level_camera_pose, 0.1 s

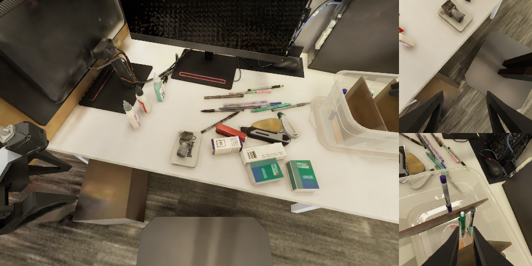R 468 310 299, -52 69 50, 51 -21 83, 17. L -217 291 73, 43 87 24, 49 0 -87, 56. Base. Camera 461, 0 87 50, 100 0 0
R617578325448569550551479583017 L446573268543587524549500413056 B500500500

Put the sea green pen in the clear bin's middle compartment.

R611576325450572548546475585018 L446573268543587524549500413057
